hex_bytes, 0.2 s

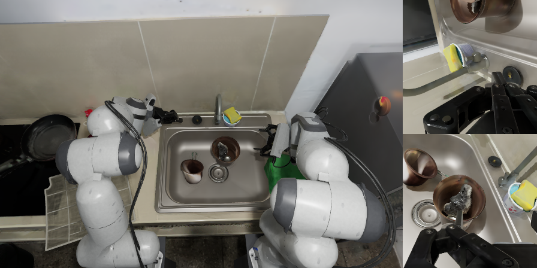R 251 1006 551, -68 59 44, 30 -32 90, 87. L -115 1049 688, 80 58 14, -60 80 9, 1. Camera 1208, -1 87 50, 100 1 0

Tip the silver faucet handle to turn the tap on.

8018048097FB7FC7FC000800800800800800800FEA
